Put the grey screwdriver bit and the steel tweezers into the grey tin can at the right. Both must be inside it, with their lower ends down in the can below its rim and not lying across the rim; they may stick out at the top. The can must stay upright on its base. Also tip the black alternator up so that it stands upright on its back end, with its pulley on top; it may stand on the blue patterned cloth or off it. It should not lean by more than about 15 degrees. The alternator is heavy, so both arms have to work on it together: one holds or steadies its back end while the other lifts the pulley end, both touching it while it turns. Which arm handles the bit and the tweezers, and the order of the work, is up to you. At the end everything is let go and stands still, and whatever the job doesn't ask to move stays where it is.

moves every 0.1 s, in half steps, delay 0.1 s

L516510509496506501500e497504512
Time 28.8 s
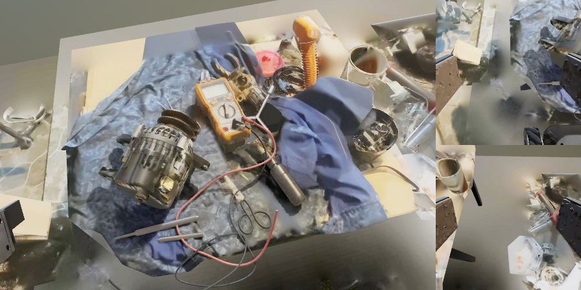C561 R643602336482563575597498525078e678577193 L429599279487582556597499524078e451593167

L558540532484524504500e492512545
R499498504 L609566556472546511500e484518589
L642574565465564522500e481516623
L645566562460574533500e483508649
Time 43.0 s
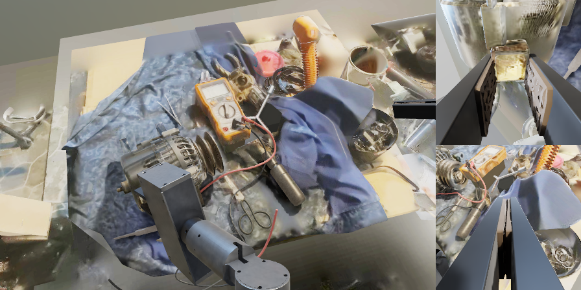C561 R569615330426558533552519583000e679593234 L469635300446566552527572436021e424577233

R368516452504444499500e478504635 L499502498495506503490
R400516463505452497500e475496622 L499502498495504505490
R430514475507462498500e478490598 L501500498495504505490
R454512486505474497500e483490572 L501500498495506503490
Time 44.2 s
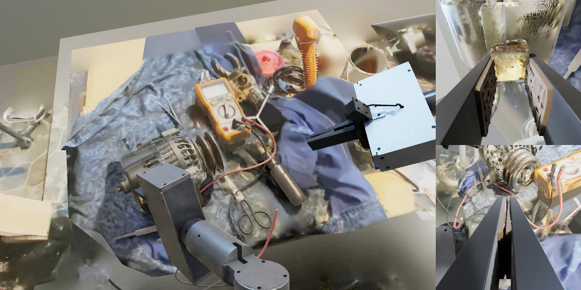C561 R538621318419559496506515599000e671592271 L469635300446566552527572436021e424577233

R408534512509484496500e429488570 L499502498497506505490
R390542516513480491500e407478585 L501500498497506503490
R391540520517478490500e402468585 L499500498495504503490
R411530523517482490500e415464570 L499502498495504505490
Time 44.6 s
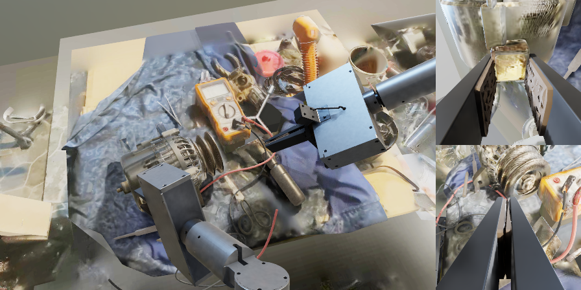C561 R520630322424564491494507600000e658589283 L469635300446566552527572436021e424577233

R445516518512490493500e445474543 L501502498495504505490
R477504508507496498500e477490515 L501500498495504503490
R494500500 L501500498497504503490
L499502498497504503490
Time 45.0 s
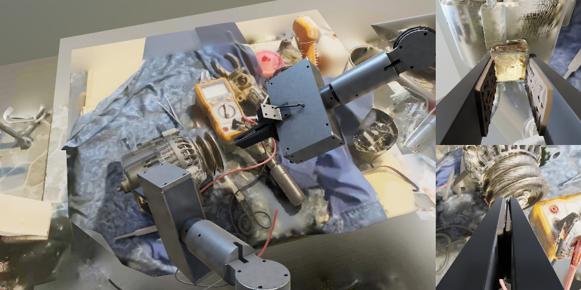C561 R509633325427567491488500599000e647585292 L469635300446566552526572436021e424577233

L499502498495504503490
L501500498495504503490
L501500498497504503490
L501502498497504503490
L499502498495504503490
L499500498495504503490
L501500498497504505490
L501502498497504505490
L501502498495504503490
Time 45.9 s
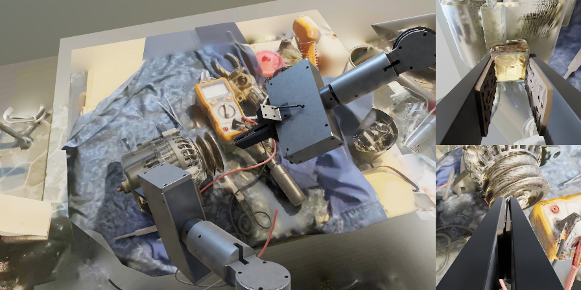C561 R509633325427567491487500599000e647585292 L469635300446566552526572436021e424577233

L499500498495504503490
L498500499495504503490
L501502498495504503490
L501502498497504503490
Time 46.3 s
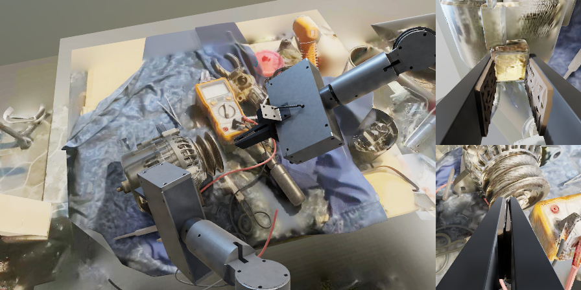C561 R509633325427567491487500599000e647585292 L469635300446566552526572436021e424577233

L499502498497504503490
L501500498495504503490
L501500498495504503490
L499502498497504503490
L499502498497504503490
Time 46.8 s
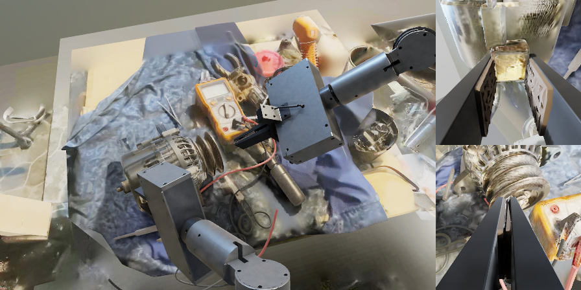C561 R509633325427567491487500599000e647585292 L469635300446566552526572436021e424577233

L501500498495504503490
L501500498495504503490
L499502498497504503490
L501502498497504503490
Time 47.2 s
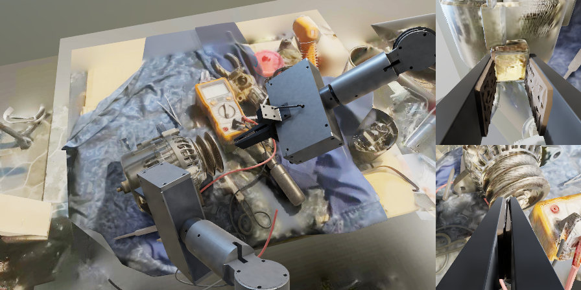C561 R509633325427567491487500599000e647585292 L469635300446566552527572436021e424577233

L501500498495504505490
L499500498495504505490
L501502498497504503490
L501502498497504503490
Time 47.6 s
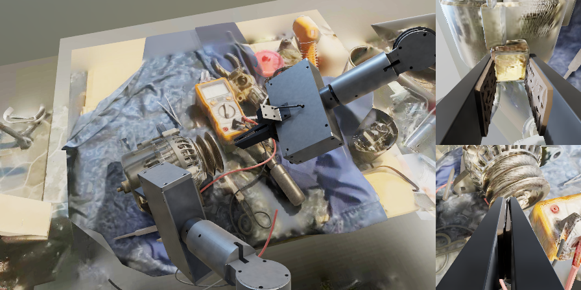C561 R509633325427567491487500599000e647585292 L469635300446566552526572436021e424577233

L499500498495504503490
L499500498495504503490
L501502498497504503490
L501502498497504503490
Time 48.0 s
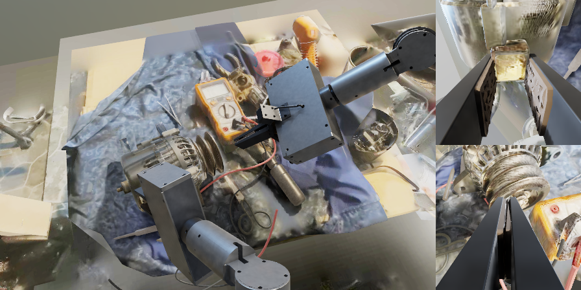C561 R509633325427567491487500599000e647585292 L469635300446566552526572436021e424577233

L499500498495504503490
L499500498495504503490
L501502498497504503490
L501502498497504503490
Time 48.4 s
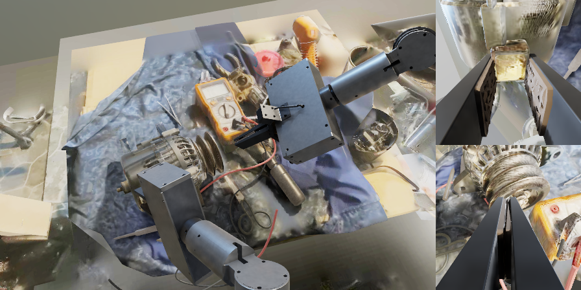C561 R509633325427567491487500599000e647585292 L469635300446566552526572436021e424577233

L499500498495504503490
L498500499495504503490
L500502500497504505490
L501502498497504505490
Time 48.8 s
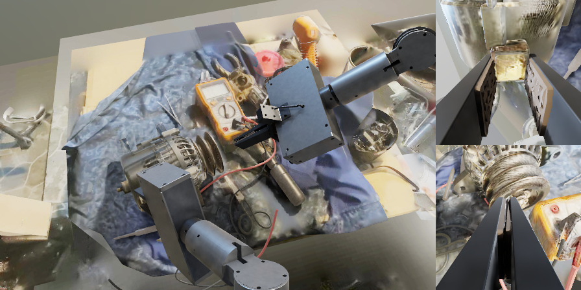C561 R509633325427567491487500599000e647585292 L469635300446566552526572436021e424577233

L501500498495504503490
L499500498495504503490
L499502498497504503490
L501502498497504503490
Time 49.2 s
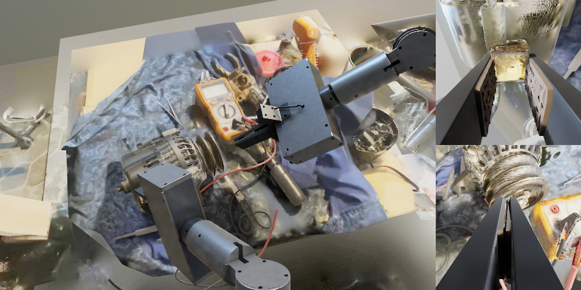C561 R509633325427567491487500599000e647585292 L469635300446566552526572436021e424577233

L501500498495504503490
L501500498495504503490
L499502498497504503490
L499502498497504503490
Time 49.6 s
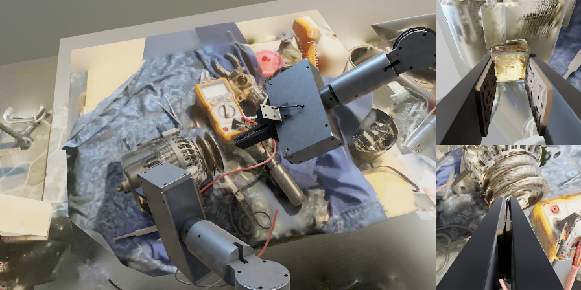C561 R509633325427567491487500599000e647585292 L469635300446566552526572436021e424577233

L501500498495504503490
L499500498495504503490
L498502499497504503490
L501502498497504503490
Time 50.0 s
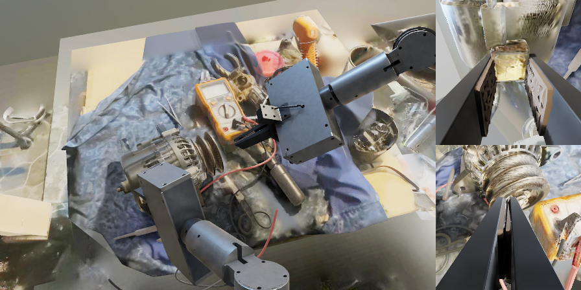C561 R509633325427567491487500599000e647585292 L469635300446566552526572436021e424577233

L501500498495504503490
L498500499495504505490
L501502498495504505490
L501502498497504503490
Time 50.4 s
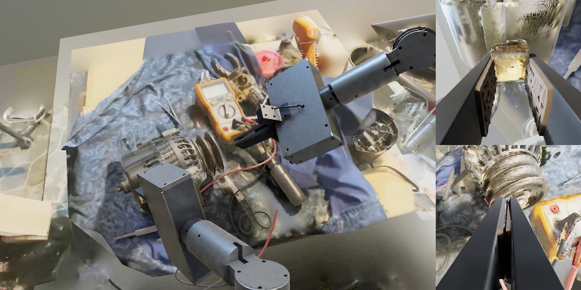C561 R509633325427567491487500599000e647585292 L469635300446566552526572436021e424577233

L501500498497504503490
L499500498495504503490
L499502498495504503490
R494510500
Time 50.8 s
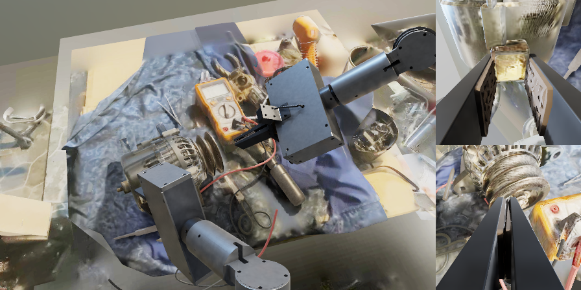C561 R509633325427567491487500599000e647585292 L469635300446566552526572436021e424577233

R487518501 L498500499497502503490
R490516499
R487514501 L500502500497500503490
R483520502 L500502500498498501490
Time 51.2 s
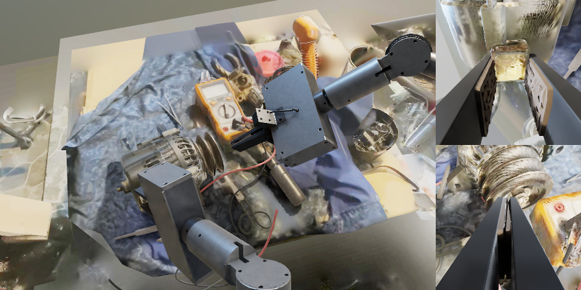C561 R508637325427568491488500599000e645585291 L469635300445566551526572435021e424577233

R486514498
R488514499 L498500499498498501490
R485520500
R490514499
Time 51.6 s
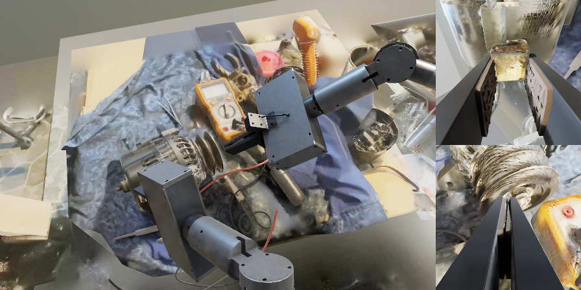C561 R505641325427567491488500599000e642585291 L468635300444566550527572436021e426578234

R494508498 L500502500500498500490
R496506499 L500502500500496500490
R496508499 L500502500500494500490
R496508499 L500500500
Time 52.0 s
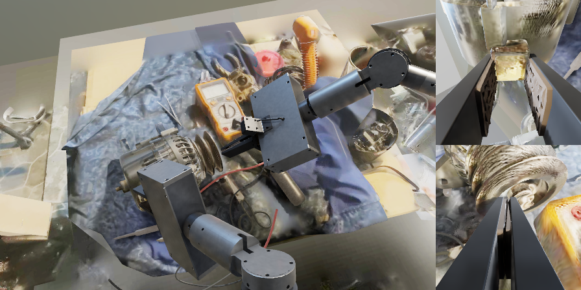C561 R503643325427568491488500599000e640585290 L468635301442566549528572436020e426578234

R496504499
R496500499
hold
R498500499 L502502501
